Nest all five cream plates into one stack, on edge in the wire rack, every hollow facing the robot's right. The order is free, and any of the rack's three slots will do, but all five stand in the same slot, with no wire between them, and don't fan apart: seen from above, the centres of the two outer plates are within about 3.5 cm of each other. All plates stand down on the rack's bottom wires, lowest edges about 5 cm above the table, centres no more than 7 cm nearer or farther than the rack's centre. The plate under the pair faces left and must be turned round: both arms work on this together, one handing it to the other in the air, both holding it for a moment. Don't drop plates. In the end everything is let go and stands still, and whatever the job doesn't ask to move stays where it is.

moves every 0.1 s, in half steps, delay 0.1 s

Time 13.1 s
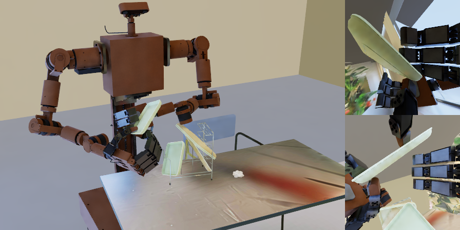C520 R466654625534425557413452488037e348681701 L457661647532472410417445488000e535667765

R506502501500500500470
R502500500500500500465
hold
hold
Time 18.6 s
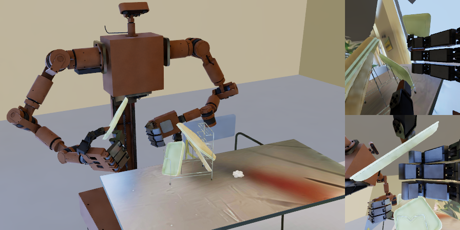C520 R435657638524441577410456495000e319671697 L493703704533504406417453469038e570672818

L509508458502500500495
L508506462502500500495
L504504467
L503502471
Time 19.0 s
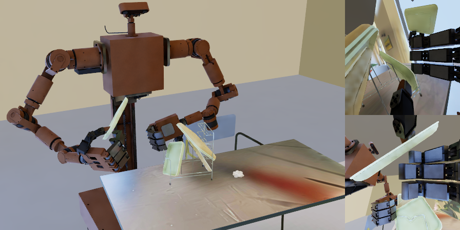C520 R435657638524441577410456495000e319671697 L495705696534506406417454468033e568673811

L503500481
L502500487
L501500494500500500483
L501500496500500500483
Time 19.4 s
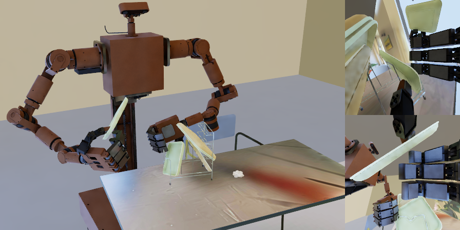C520 R435657638524441577410456495000e319671697 L496705692534506406417454468022e567673807

L502500498500500500496
L502500498500500500492
L500500498500500500496
hold
